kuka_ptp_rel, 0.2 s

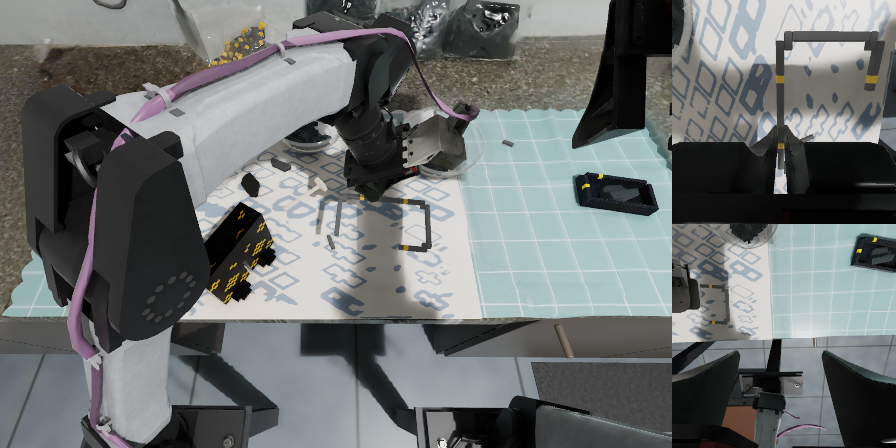R joints -12 84 109 -87 -5 -9, 272 -276 316, 48 -1 -88, -2 -100 0, 87. L joints -35 123 108 -63 24 57, 341 -64 105, -8 -45 -89, -99 9 5, 6. Camera 54 -7 550, 46 1 -89, 1 -100 -1

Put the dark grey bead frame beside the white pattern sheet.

L: PTP_REL {A1 -1.81, A2 4.31, A3 2.24, A4 -0.13, A5 0.74, A6 4.71}
L: GRIP(0.0)
